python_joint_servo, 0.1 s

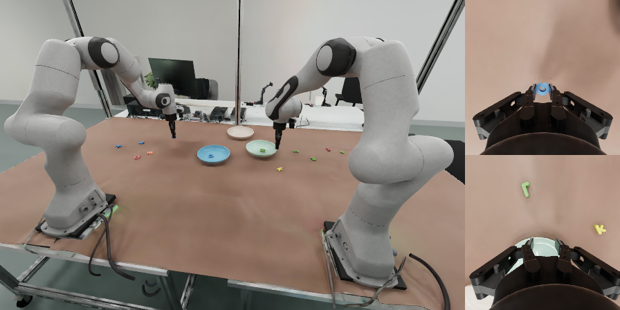R joints 23 35 1 -107 -1 141 72, 584 -281 67, -1 -2 -100, -100 5 1, 49. L joints -5 36 -5 -107 4 142 8, 625 407 61, -1 -1 -100, -92 -40 1, 28. Camera -470 -168 625, 84 13 -53, 16 -99 0
right.servo_j([0.394, 0.610, 0.011, -1.871, -0.023, 2.466, 1.251])
right.gripper.move(0.049)
left.servo_j([-0.094, 0.622, -0.092, -1.867, 0.078, 2.476, 0.138])
left.gripper.move(0.028)

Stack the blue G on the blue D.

right.servo_j([0.360, 0.574, 0.015, -1.937, -0.018, 2.510, 1.201])
left.servo_j([-0.142, 0.590, -0.095, -1.920, 0.085, 2.501, 0.078])
left.gripper.move(0.000)
